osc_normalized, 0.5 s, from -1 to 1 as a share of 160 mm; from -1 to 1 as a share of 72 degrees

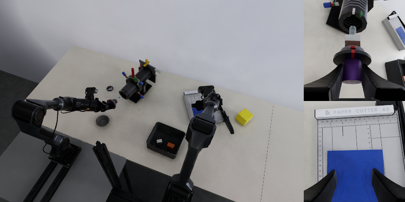R 500 -286 82, 40 22 -89, 46 -89 -1, 55. L 284 188 126, 60 -48 -64, -14 -85 52, 28. Camera -275 -278 1154, 54 21 -82, 36 -93 0

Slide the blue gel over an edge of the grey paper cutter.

[0.001, 0.004, -0.001, 0.000, 0.000, 0.000, -0.11, 0.000, -0.003, 0.003, 0.000, 0.000, 0.000, 1.00]
